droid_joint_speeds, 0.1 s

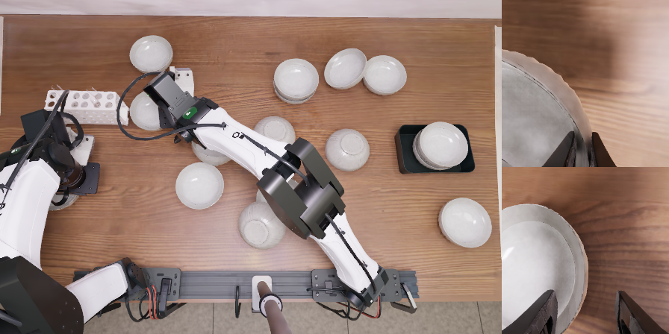R joints 47 135 107 -24 9 38, 420 181 69, 52 35 -78, 21 -94 -28, 38. L joints 22 80 49 -50 -16 23, 218 384 89, 4 31 -95, 1 -95 -31, 11. Camera 59 -4 785, 28 -1 -96, 1 -100 1

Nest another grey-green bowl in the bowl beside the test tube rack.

[-0.06, -0.05, 0.59, -0.85, -0.11, -0.06, 0.60, -0.32, -0.19, 0.26, -0.21, -0.09, -0.15, 1.00]
